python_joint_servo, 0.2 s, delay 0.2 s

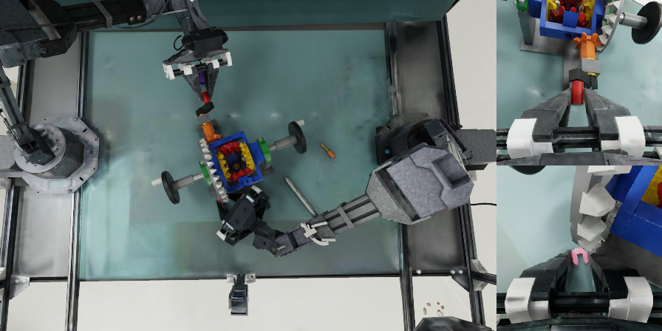R joints 31 38 8 -78 53 126, -124 40 13, 51 65 -56, 79 -61 1, 22. L joints 38 29 1 -44 91 110, 124 80 112, -78 -15 -61, -36 90 25, 13. Camera -161 -10 797, 16 -2 -99, -2 -100 2
right.servo_j([0.542, 0.670, 0.141, -1.356, 0.922, 2.193])
right.gripper.move(0.022)
left.servo_j([0.664, 0.498, 0.010, -0.773, 1.592, 1.927])
left.gripper.move(0.013)

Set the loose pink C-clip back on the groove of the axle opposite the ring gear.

right.servo_j([0.561, 0.654, 0.159, -1.345, 0.934, 2.199])
right.gripper.move(0.012)
left.gripper.move(0.008)
